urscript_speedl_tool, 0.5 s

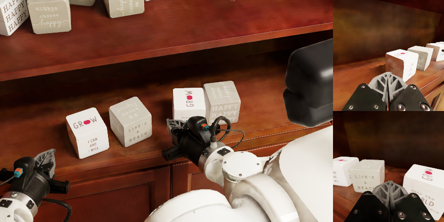R 2 860 804, -58 17 80, 81 0 58, 0. L -252 856 712, 24 17 96, 97 0 -24, 0. Camera 920, 0 71 70, 100 0 0

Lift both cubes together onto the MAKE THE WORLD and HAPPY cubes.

speedl(in_tool([-0.006, 0.002, 0.094, 0.00, 0.00, 0.00]), a=5) # right
rq_move(255) # right
speedl(in_tool([-0.005, -0.001, 0.101, -0.01, 0.00, 0.00]), a=5) # left
rq_move(255) # left
